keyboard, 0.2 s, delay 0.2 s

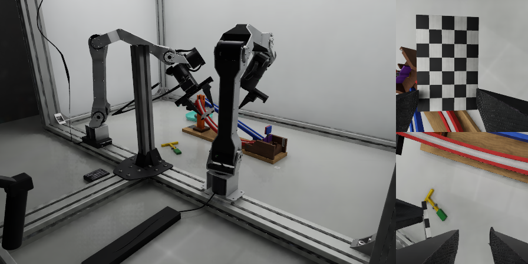R 132 290 1019, -37 88 29, 82 46 -35, 30. L 30 320 1067, 57 76 -31, -81 59 -5, 55. Camera 500, 0 36 93, 100 0 0

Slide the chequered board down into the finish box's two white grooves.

R> a13 r7 q2 j3 L> a6 r5 w2 i1 e1 l2 x41
